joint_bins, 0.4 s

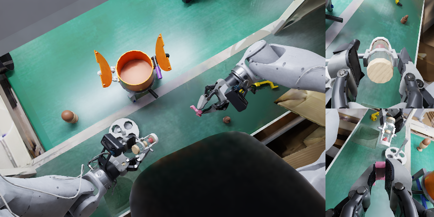R joints 8 -22 -32 -97 -82 -41 -64, 286 -150 257, -28 94 -21, 90 34 28, 13. L joints -25 -62 86 -127 -4 6 61, 259 70 196, 34 -88 -34, -84 -45 30, 51. Camera 192 19 1037, 18 -7 -98, -37 -93 0

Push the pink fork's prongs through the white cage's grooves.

122 126 119 105 178 142 150 0 139 129 125 146 166 129 144 73
